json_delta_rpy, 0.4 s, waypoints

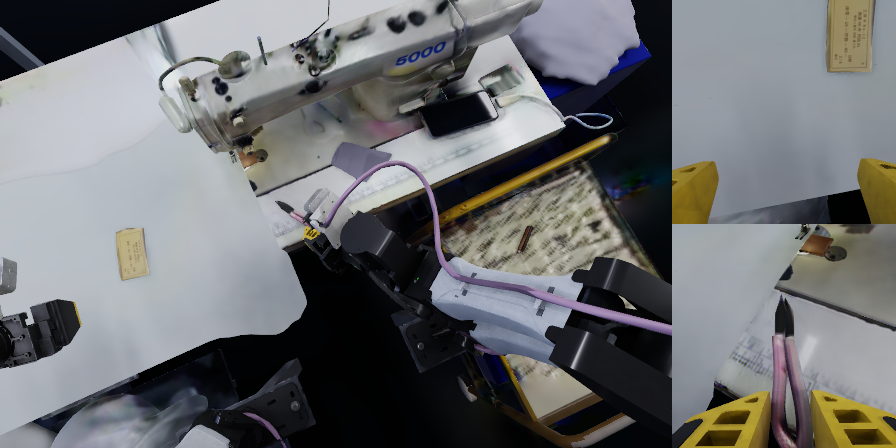R 252 -35 52, 70 43 -57, 48 -87 -6, 21. L 264 375 145, 29 -7 -95, -18 -98 2, 73. Camera 106 -7 704, 20 -9 -98, -41 -91 0

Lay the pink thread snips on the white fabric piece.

{"right": {"position": {"x": 34.7, "y": 143.5, "z": 12.0}, "rotation": {"roll": 2.6, "pitch": -4.4, "yaw": -9.4}, "grip": 0.17}, "left": {"position": {"x": -0.2, "y": -0.2, "z": -0.2}}}
